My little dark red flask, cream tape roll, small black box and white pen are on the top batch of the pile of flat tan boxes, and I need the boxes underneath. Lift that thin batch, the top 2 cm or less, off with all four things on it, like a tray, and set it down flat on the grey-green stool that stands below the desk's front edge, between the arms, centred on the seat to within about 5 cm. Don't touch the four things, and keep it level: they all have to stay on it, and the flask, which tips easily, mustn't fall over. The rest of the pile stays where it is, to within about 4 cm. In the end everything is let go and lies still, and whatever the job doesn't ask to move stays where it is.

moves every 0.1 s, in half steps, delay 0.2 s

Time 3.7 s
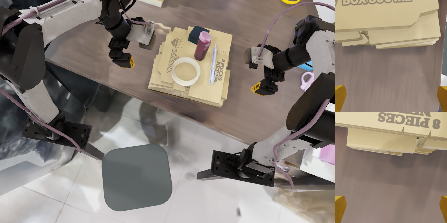C573 R581692335454589502507502600094 L491693354542589486472499404094

L490500490
L490500490
L490500492
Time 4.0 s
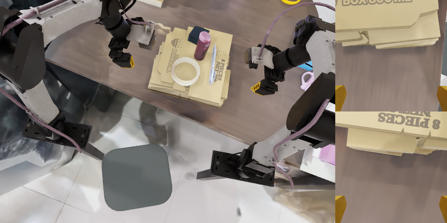C573 R581692335454589502507502600094 L491693354542590486472499404094

L493496495
R504498501 L493496497
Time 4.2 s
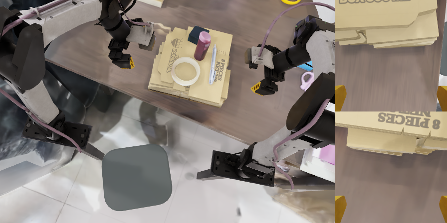C573 R581692335454589502507502600094 L491693353542590486473498404094

L496498499
R503498504
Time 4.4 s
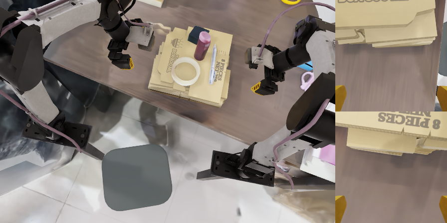C573 R581692335454589502507502600094 L490693353542590486473498404094

R503498504
R503498504
